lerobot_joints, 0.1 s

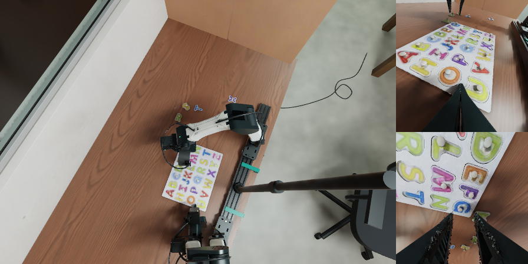R joints 32 112 76 -53 2 -81, 310 -76 61, 3 0 -100, 92 39 3, 37. L joints 26 94 9 -12 62 89, 155 165 19, 34 -81 -47, -89 -44 13, 0. Camera 166 119 1115, 11 -27 -96, -92 -39 0
{"right_j1.pos": 31.6, "right_j2.pos": 111.8, "right_j3.pos": 76.2, "right_j4.pos": -53.0, "right_j5.pos": 2.2, "right_j6.pos": -81.2, "right_grip.pos": 40, "left_j1.pos": 25.7, "left_j2.pos": 94.0, "left_j3.pos": 8.6, "left_j4.pos": -11.7, "left_j5.pos": 61.9, "left_j6.pos": 88.8, "left_grip.pos": 0}

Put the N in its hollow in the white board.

{"right_j1.pos": 27.0, "right_j2.pos": 114.9, "right_j3.pos": 81.5, "right_j4.pos": -51.6, "right_j5.pos": 1.7, "right_j6.pos": -76.5, "right_grip.pos": 40, "left_j1.pos": 25.6, "left_j2.pos": 94.2, "left_j3.pos": 8.5, "left_j4.pos": -11.5, "left_j5.pos": 54.9, "left_j6.pos": 88.1, "left_grip.pos": 0}
